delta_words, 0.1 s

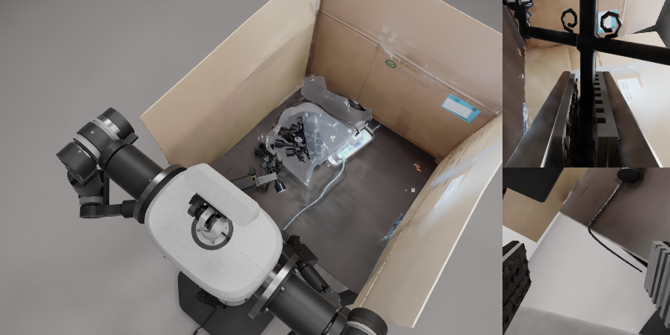R 88 1460 290, -54 35 77, 69 70 17, 55. L 72 1377 467, 95 -16 28, -12 -98 -17, 7. Camera 1559, 0 94 34, 100 0 0

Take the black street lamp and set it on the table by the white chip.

R right 15 up 18 away 46 tipaway 1 ccw 6 tipleft 3 open 1 L right 0 tipaway 0 close 7
